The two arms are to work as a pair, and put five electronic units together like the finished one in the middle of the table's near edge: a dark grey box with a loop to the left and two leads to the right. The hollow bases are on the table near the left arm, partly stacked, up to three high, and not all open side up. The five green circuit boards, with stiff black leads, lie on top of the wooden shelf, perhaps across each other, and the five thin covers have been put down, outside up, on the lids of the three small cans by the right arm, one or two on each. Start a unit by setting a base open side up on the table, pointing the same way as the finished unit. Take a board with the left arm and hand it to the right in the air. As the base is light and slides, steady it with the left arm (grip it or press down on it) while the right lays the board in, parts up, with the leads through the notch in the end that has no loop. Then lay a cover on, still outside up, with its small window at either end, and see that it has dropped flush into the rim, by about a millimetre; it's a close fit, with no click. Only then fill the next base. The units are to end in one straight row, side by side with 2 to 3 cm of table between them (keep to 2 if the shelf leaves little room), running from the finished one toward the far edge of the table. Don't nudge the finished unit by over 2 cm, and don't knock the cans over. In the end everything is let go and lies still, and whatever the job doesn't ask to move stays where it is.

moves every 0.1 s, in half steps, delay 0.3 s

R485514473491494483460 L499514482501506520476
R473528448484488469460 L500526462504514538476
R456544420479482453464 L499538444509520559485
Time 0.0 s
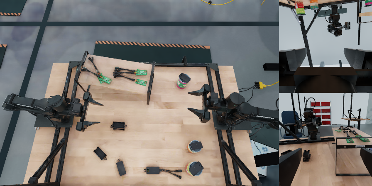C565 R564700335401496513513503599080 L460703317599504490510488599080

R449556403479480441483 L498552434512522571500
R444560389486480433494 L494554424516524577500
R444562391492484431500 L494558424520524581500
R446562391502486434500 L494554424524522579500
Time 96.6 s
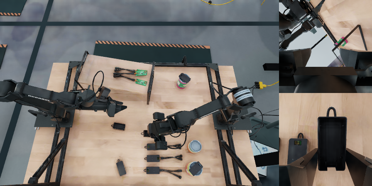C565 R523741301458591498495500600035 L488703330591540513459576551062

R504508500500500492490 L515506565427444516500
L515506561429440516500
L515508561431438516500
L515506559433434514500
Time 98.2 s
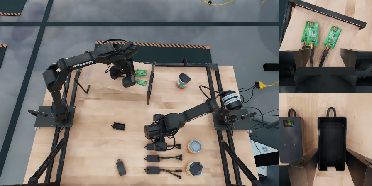C565 R528748301480598500497500600035 L498706372542590505516499401062

hold
R500514500 L519504519
R498526498 L536510540
R500530500 L547514551502500500500
R498524502 L551516553
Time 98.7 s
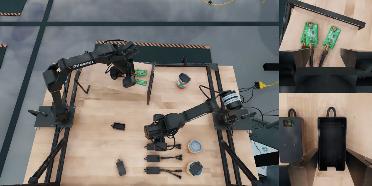C565 R528748301480598500497500600035 L499707372542590505515499401062

R500512500 L534526536
R500506500 L515528515
R502502500500500500514 L502520502
R502502502500500500514 L502506500
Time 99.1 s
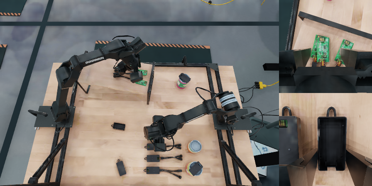C565 R528753301480598500497500600035 L508710381542590506515500401062

R500502502500502500512
hold
hold
hold
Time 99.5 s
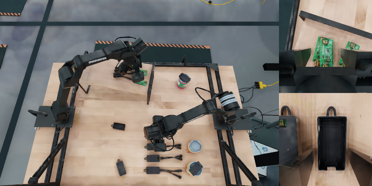C565 R528753301480598500497500600047 L509713383542591506515500401062

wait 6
L498504502
L500508500
L500510500
L500506500
L498508500
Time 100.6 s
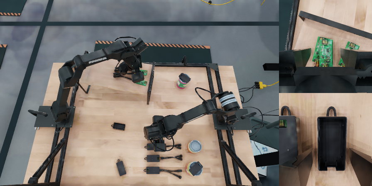C565 R528753301480598500497500600048 L509714382542591506515499401062

L500508500
L500508500
L500510500
L500508500
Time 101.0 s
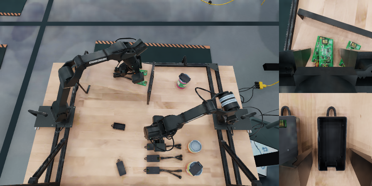C565 R528753301480598500497500600048 L509716382542591506515499401062

L500510498
L498510502
L500500500
L500500500
